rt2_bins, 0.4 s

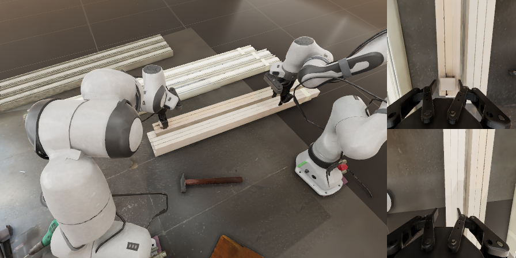R 348 -464 134, 0 -2 -100, 100 -6 0, 55. L 482 139 104, 1 0 -100, -100 5 -1, 63. Camera -158 260 979, 51 -23 -83, -42 -91 0

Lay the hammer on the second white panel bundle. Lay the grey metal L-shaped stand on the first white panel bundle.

0 119 174 125 128 129 122 93 126 158 152 129 128 144 75
